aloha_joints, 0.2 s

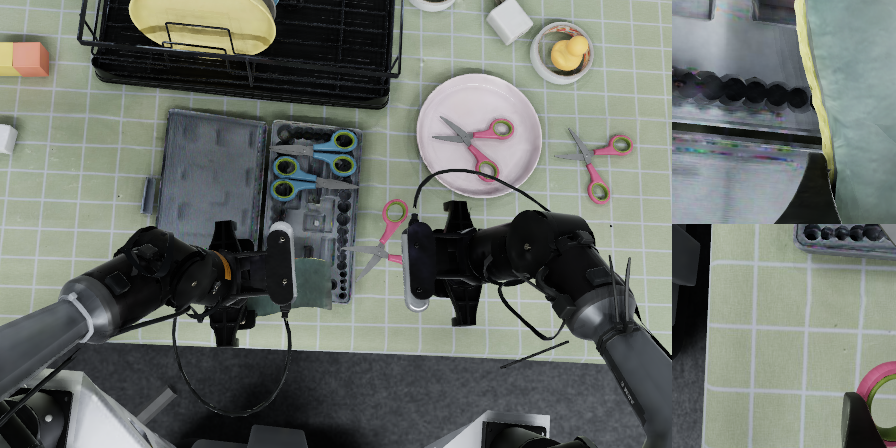R joints 19 89 -45 23 48 -93, 223 -160 97, -8 29 -95, 99 10 -5, 30. L joints -44 93 -43 -24 33 55, 179 59 69, -3 -29 -96, -99 -12 7, 53. Camera 144 17 864, 16 -7 -98, 8 -99 9
[-0.765, 1.632, -0.748, -0.424, 0.575, 0.963, 0.53, 0.327, 1.550, -0.780, 0.399, 0.846, -1.627, 0.31]

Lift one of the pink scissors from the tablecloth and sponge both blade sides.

[-0.781, 1.766, -0.952, -0.423, 0.582, 0.923, 0.13, 0.332, 1.549, -0.770, 0.398, 0.837, -1.619, 0.00]
